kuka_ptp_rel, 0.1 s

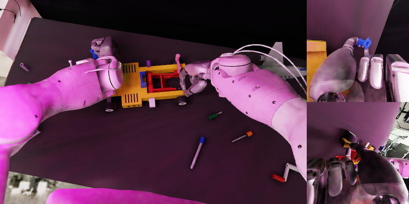R joints 92 -16 -45 54 -54 12 13, 509 -58 54, -40 25 -88, -91 -23 34, 4, tips -41 -90 193, -40 -99 191, -26 -78 97, -6 -81 91, 13 -87 80. L joints 81 -18 -40 51 -119 18 -30, 611 278 32, 28 77 -58, 96 -26 11, 36, tips -52 76 194, -51 121 194, -28 80 95, -8 83 91, 11 89 80. Camera 220 2 802, 30 5 -95, 16 -99 0

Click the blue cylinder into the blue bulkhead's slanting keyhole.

R: GRIP(4.3)
L: PTP_REL {A1 -0.29, A2 0.11, A3 -0.06, A4 -0.62, A5 -0.08, A6 -0.40, A7 0.23}
L: GRIP(31.9)
L: SET_thumb({thumb_x 0.5, thumb_y 1.1, thumb_z -0.3})
